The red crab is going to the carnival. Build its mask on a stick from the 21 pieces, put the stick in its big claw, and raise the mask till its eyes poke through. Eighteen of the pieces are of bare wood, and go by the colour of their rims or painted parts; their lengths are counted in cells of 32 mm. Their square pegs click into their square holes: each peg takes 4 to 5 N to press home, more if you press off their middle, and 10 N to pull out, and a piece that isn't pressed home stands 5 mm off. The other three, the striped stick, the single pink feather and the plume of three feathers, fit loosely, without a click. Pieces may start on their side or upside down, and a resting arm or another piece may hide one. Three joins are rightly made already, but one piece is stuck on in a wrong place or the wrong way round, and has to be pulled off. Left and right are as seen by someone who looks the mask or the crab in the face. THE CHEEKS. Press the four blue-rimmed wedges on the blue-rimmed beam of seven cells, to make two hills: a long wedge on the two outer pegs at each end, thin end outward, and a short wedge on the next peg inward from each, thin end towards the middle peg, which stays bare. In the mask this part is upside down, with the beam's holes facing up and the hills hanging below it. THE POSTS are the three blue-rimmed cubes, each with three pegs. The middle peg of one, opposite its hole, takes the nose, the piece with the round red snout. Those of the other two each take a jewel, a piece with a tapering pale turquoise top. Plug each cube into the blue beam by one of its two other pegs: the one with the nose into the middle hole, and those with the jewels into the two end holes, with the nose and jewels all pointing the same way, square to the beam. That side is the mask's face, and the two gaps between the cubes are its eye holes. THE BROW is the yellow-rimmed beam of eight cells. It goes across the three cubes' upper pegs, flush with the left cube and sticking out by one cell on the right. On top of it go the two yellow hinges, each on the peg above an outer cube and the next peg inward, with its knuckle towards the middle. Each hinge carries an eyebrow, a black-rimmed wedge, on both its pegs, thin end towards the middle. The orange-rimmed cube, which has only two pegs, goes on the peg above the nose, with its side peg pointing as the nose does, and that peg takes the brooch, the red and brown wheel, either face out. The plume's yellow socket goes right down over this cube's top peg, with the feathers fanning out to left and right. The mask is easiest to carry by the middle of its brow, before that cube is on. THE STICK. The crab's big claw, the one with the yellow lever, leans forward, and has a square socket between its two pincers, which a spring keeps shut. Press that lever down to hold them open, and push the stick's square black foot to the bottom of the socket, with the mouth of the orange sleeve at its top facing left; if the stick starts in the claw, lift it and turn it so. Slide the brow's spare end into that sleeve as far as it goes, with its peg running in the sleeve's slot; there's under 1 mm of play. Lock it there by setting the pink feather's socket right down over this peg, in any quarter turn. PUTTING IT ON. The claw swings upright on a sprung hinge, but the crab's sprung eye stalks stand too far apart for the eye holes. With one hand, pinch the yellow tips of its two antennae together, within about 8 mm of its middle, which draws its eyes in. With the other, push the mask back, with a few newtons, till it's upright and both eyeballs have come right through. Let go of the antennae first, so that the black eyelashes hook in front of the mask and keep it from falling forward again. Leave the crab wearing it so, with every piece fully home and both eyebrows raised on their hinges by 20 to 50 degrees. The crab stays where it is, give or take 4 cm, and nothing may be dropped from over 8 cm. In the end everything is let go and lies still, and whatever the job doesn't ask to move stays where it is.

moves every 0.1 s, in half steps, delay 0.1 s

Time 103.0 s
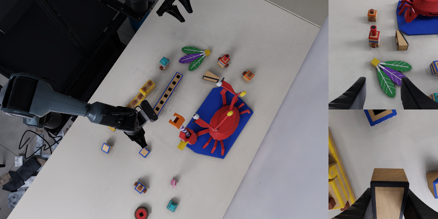C578 R476717280499600499557500418031 L523688377561563452437502422041

R532478578500488497490
R528484581502488499490
R528488583501488502490
R527488582501488502490
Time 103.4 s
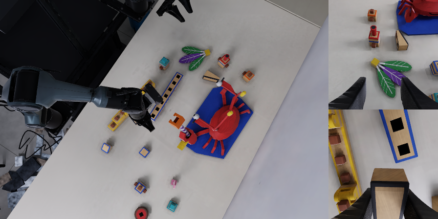C578 R481715293500600499564499424031 L523688377561563452437502422041

R523488584503488500490
R521488584502488499490
R518490580502490499490
R511490556503494500490
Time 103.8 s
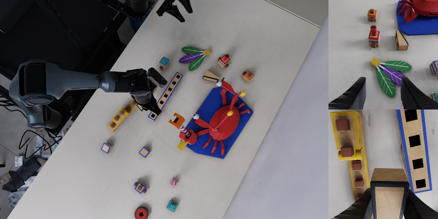C578 R485714306501600499571498429031 L523688377561563452437502422041

R507492547501496502490
R506492543501496502490
R506494543
R504494539503496500490
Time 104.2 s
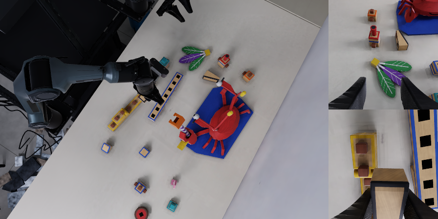C578 R487714312501600499573499431031 L523688377561563452437502422041

R502492533
R503492528
R502492520
R501494519500500500490
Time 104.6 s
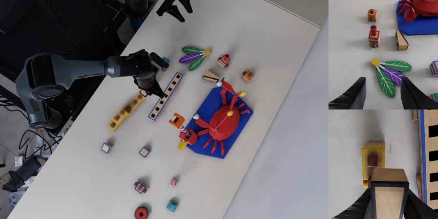C578 R487714317501600500575499433031 L523688377561563452437502422041

R500494520
R501496522501498502490
R500494520
R501494514
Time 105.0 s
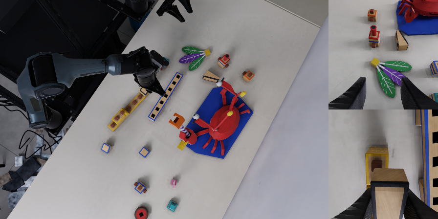C578 R487715320501600499575499434031 L523688377561563452437502422041

R500494510
R500494507
R500492507
R500492507
R500492507
R499492506
R499492506
R500492507
R500492507
R500492507
R499492506
R499492506
R499492506
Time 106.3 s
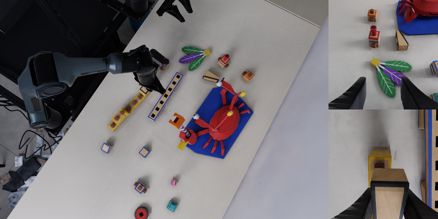C578 R487715320501600499576499435031 L523688377561563452437502422041

R499494506
R501494504
R501494504
R501494504
R499494506
R499494506
R498496504
R500496503
R500496503
R500496503
R500496503
R500496503
R500496503
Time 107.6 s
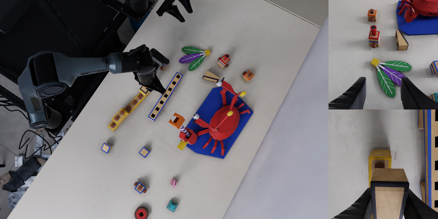C578 R487715321501600500575499434031 L523688377561563452437502422041

hold
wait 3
R500500503500500497490
R499500506502502496490
R496508505
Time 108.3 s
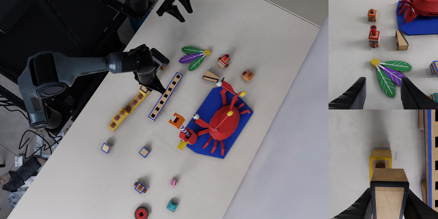C578 R487714321500600500575500434031 L523688377561563452437502422041

R494514505
R496516505
R501508504
R501508504
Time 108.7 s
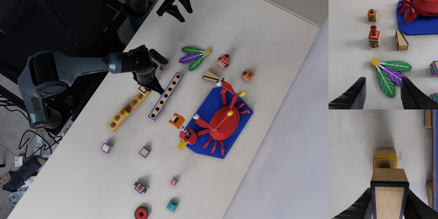C578 R486717322500600500575500433031 L523688377561563452437502422041

R501510504
R500512503
R500512503
R500512503
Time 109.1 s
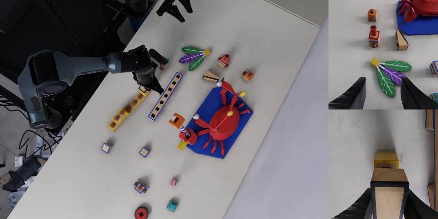C578 R486718322501600500575500433031 L523688377561563452437502422041

R500510503
R500508503
R500508500
R500508500
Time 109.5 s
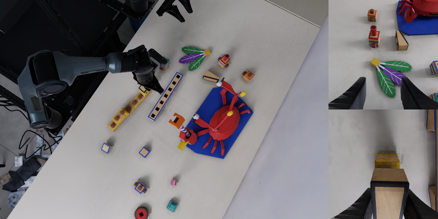C578 R486718322501600500575499433031 L523688377561563452437502422041

R500506500
R500506500
R500506500
R500506500
R500506500
R499506498
R499506498
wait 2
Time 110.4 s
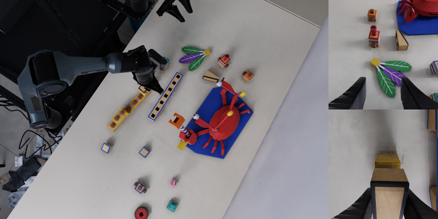C578 R486719322501600500574499433031 L523688377561563452437502422041

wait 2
R501502502
R501504502498500501490
R501506502
R501506502
hold
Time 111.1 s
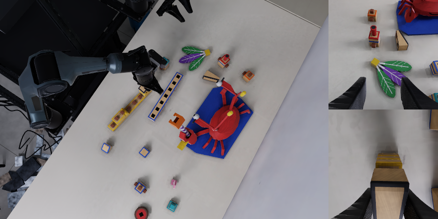C578 R485720323500600500574500433031 L523688377561563452437502422041

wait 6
R503500500
R503504500
R501506502
R501508502
R500510500
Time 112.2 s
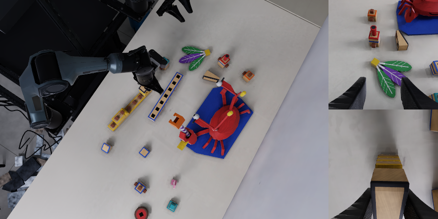C578 R486721323501600500574499433031 L523688377561563452437502422041

R500508500
R500506500
R497504500
R497504500
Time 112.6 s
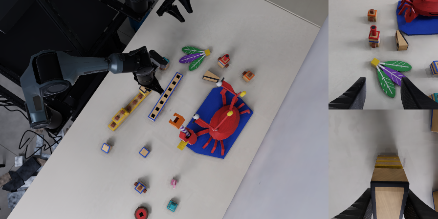C578 R486722323501600500574499433031 L523688377561563452437502422041

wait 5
R496510498500498503490
R493516497
R490522497499498506490
R488528497497500507490
R485534493497500507490
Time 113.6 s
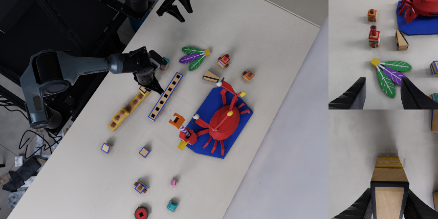C578 R486722323501600500574499433031 L523688377561563452437502422041

R484538494497500510490
R484534494496500508490
R484530494495500506490
R484530494497498507490
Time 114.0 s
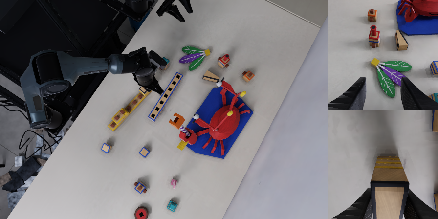C578 R486723323502600500574499433031 L523688377561563452437502422041

R484530494502498506490
R485530493501498509490
R485530493502498513490
R485530496499498516490
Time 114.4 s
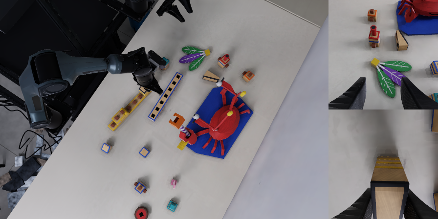C578 R486723323503600501574498433031 L523688377561563452437502422041

R485530496494498516490
R483530497492498513490
R484530494490500510490
R488520497495500506490
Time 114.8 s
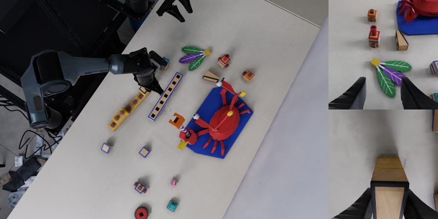C578 R486723323501600500574499433031 L523688377561563452437502422041

R493510497500498503490
R496504498
R500498500501500502490
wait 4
L500500500500500503500
L502500499500498503500
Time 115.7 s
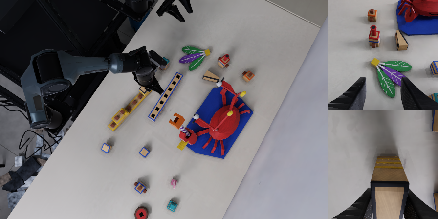C578 R486723323501600499574498433031 L523688377561563452437501422041

R500500500500500500514 L505500494498494511500
R501500502500500500513 L507500490494488519500
R501498502500500500510 L509502486493482527500
R500494500 L512502482490476534500
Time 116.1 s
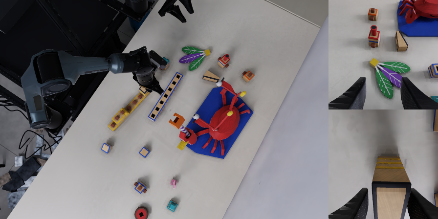C578 R485724323501600499574499433042 L525687376559566453441495419041

R501484502 L512504479488472538500
R503474500 L512506479490472537500
R502454499 L514508478490472537500
R500438493502502496500 L512510476491472539500
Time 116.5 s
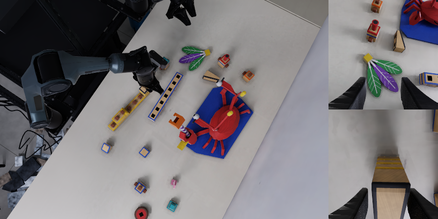C578 R486723323501600499574499433042 L528687373553573457456480413041

R498422477503510490500 L512510476492472537500
R499414461504518485500 L512512476492470537500
R498418442506526481500 L512514476492470537500
R491428430506532478500 L510514476493470535500
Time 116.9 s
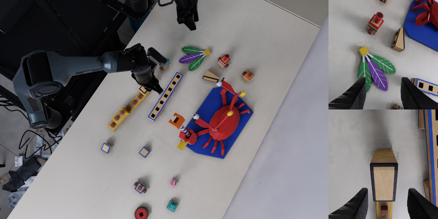C578 R486711319507600501570496429042 L531689368543582462478469408041

R491448440504526482500 L506512481494476526500
R491450440505528479500 L507512483496476525500
R491446435505530477500 L506514478497476530500
R493454446505526479500 L504512482498480524500
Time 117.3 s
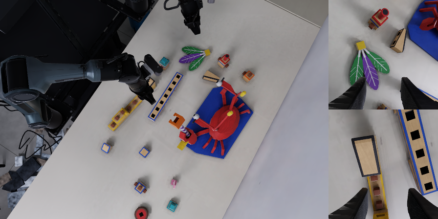C578 R483704311514599503560494420042 L534691366537586465494465407041

R488452442505528477500 L503514480499478526500
R483450436505532477500 L505516479498474528500
R486458446505526479500 L502514482499480523500
R482456444504528478500 L502518479499478526540
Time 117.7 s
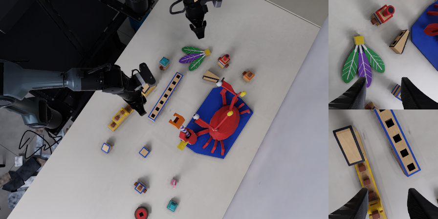C578 R480697301525597503545491411042 L536693362530590469514464408041

R476456439504532475500 L505520477498474528540
R479464451504526478500 L503516480499480523526
R476462446502528476500 L505520479500476524508
R468460439503532473500 L507522475503472528500
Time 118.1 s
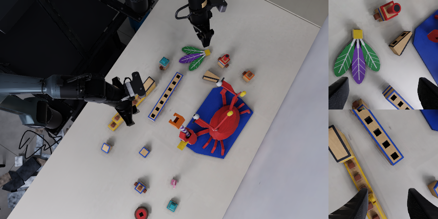C578 R477693294534594501533490406042 L538695359524593471528465410081

R460458430503536470500 L511528470503466532500
R456460428504538468500 L509532469502464533500
R452464433503538466500 L513536466502464533500
R449466436503538466500 L513538463505464534500
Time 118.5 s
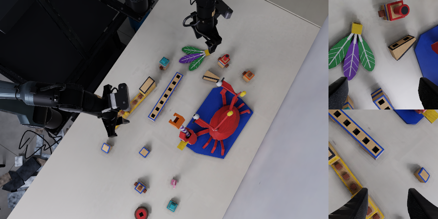C578 R470688285546589496513489401042 L542699354515596476548472417083

R447470440503538466500 L520544459506464533500
R446472442500538466500 L523550456508462531500
R450478447501536467500 L526556454507466530500
R455482454499534468500 L527558456507470527500
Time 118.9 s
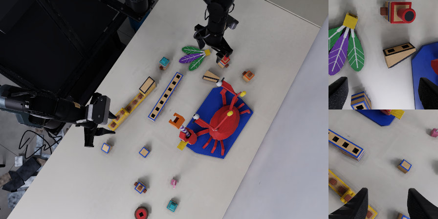C578 R461685276559580487491491401042 L548707347504598480568482429083

R463484462499526474500 L520552463506476523500
R467486467500524476500 L515546470506482518500
R470488472498522477500 L509540474506486515500
R474488477498518480500 L505534479504488512500
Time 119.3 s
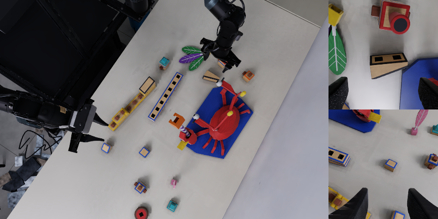C578 R454684271565573479476493403042 L554716341497598483579491439083

R478488479499516481500 L502528482504490512500
R483488480497512485500 L498522487503494510500
R486490483498512487500 L493516490503496508500
R486492488498510487500 L491512494502498506500
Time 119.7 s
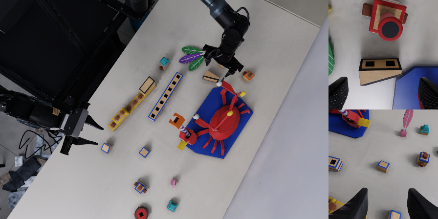C578 R451684268568568473468495405042 L556721338495599484582495443083

R485492486498512487500 L491512494502498506500
R484490484497512485500 L490512493502498506500
R485490486498512487500 L490512493
R488490487496510488500 L490508493
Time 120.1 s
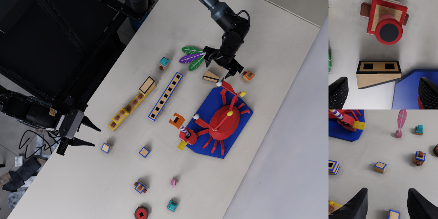C578 R448684267570565470463497407042 L556723338493599484583497444083

R492490489497508490500 L489504495
R495490489496506491500 L489502495
R497488492497504492500 L489502495
R498490494498502494500 L489502495
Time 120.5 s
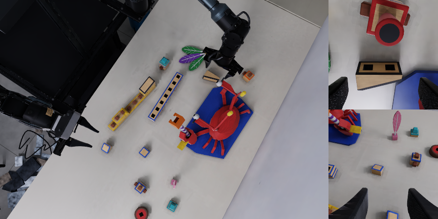C578 R447684266571562468460498408042 L556723338493599485583497445083

R498490494496502495500 L489500495
R499490496496502495500 L490500497
R499490496498502494500 L490502497
R499490496496502495500 L489502495
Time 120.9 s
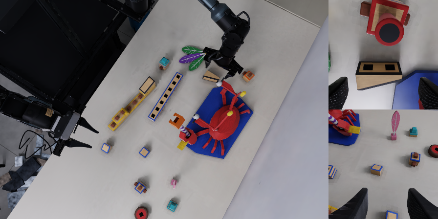C578 R447684265571562467459498409042 L556723338493599485583497445083

R500490497496500495500 L490500497
R500490497498502494500 L490500497
R500490497496500495500 L490502497
R500490497496500495500 L489502495
R500490497498500494500 L490500497
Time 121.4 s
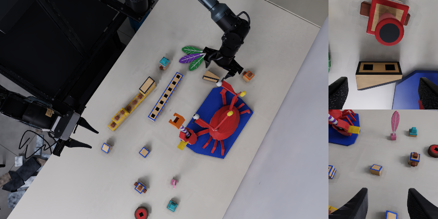C578 R447684265571562467459498409042 L556723338493599485583497445083

R500490497498502494500 L490500497
R500490497498502494500 L490500497
R500490497496502495500 L490500497
R499490496496502495500 L489500495
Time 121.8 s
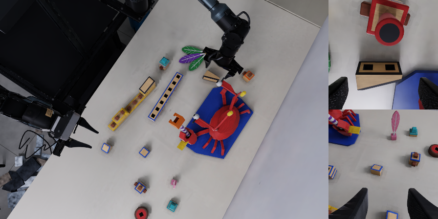C578 R447684265571562467459499409042 L556723338493599485583497445083

R499490496496502495500 L489500495
R499490496496500495500 L490500497
R500490497496500495500 L490500497
R500490497496500495500 L490500497
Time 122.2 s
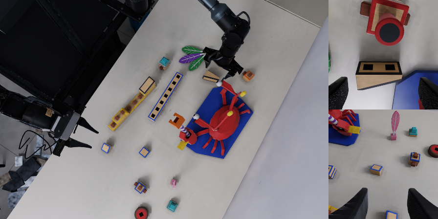C578 R447684265571562467459498409042 L556723338493599485583497445083

R500490497498502494500 L490500497
R500490497498502494500 L490500497
R500490497498502494500 L490500497
R500490497496502495500 L492500499
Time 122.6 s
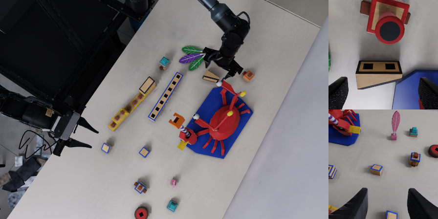C578 R447684265571562467460498409042 L556723337493599484583497445083

R499490496496502495500 L494500499
R499490496496502495500
R499490496496500495500
R500490497496500495500
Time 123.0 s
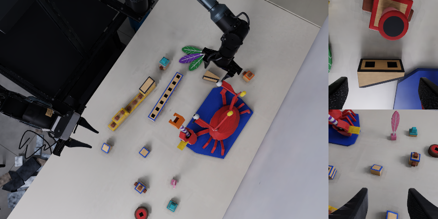C578 R447684265571562467459498409042 L555723337492598485583498445083

R500490497496500495500
R500490497498502494500
R500490497498502494500
R500490497498502494500 L497512500
R500490497498502494500 L495520496500502500500
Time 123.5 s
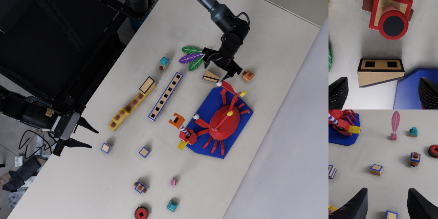C578 R447684265571562467459498409042 L555723337492598485583498445083

R499490496496502495500 L494532495
R499490496496502495500 L494538495
R499490496496500495500 L498538497
R500490497496500495500 L499528498
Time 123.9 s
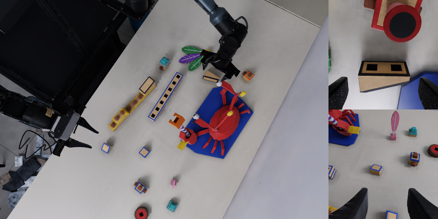C578 R447684265571562467459498409042 L553728337490598485583500445083

R500490497496500495500 L499522498500502500500
R500490497498502494500 L499520498
R500490497496502495500 L499522498
R500490497496502495500 L500522497
